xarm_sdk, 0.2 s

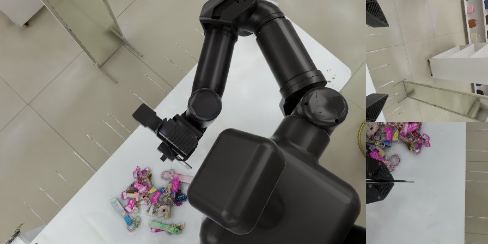R 221 6 114, 2 12 -99, -6 -99 -12, 3. L 374 438 252, 75 -31 -58, -39 -92 -1, 103. Camera 161 29 1007, 10 -13 -99, -81 -59 0
right.set_servo_cartesian([221.4, 6.5, 113.6, -173.1, -0.5, -3.6])
right.set_gripper_position(26)
left.set_servo_cartesian([374.3, 438.1, 252.4, -178.5, -54.4, -24.5])
left.set_gripper_position(850)

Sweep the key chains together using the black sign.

right.set_servo_cartesian([219.3, -41.6, 115.8, -177.6, -0.5, -1.5])
right.set_gripper_position(0)
